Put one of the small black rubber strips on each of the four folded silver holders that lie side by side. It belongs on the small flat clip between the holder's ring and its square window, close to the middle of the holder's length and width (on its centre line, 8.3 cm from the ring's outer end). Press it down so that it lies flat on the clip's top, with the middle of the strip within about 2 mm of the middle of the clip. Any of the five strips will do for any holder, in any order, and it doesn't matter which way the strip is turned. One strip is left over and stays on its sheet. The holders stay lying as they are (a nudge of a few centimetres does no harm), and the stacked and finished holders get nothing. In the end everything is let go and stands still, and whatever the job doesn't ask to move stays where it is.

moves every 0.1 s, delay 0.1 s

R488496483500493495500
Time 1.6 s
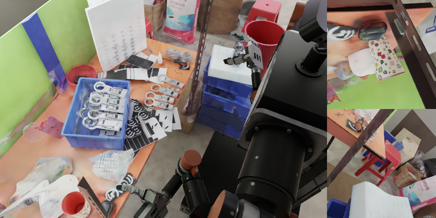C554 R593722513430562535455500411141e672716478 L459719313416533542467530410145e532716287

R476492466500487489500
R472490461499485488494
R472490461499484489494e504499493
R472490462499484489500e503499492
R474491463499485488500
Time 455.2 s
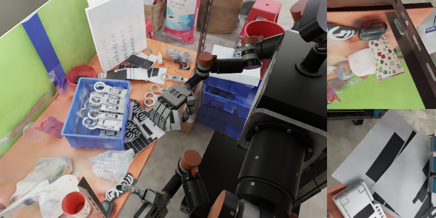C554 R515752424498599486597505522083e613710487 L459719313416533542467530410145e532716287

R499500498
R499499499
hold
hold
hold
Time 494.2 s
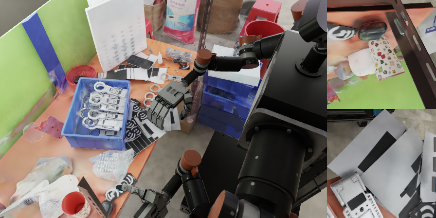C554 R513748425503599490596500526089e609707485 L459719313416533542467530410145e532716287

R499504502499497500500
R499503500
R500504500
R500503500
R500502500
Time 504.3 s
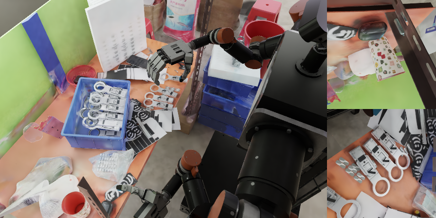C554 R512715463500599490599499490090e618711491 L459719313416533542467530410145e532716287

hold
hold
hold
hold
hold
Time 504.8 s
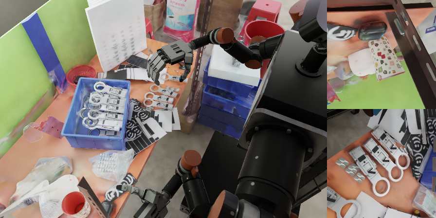C554 R512715463500599490599499490090e618711491 L459719313416533542467530410145e532716287

done
